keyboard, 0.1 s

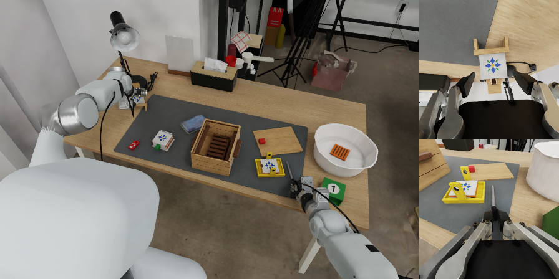R 333 949 606, -4 55 83, 100 0 5, 12. L -348 885 1052, -2 73 69, -100 1 -3, 79. Camera 968, 0 75 66, 100 0 0

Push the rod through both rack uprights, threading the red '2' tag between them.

R> r5 x12 L> a1 r10 s13 q1 l1
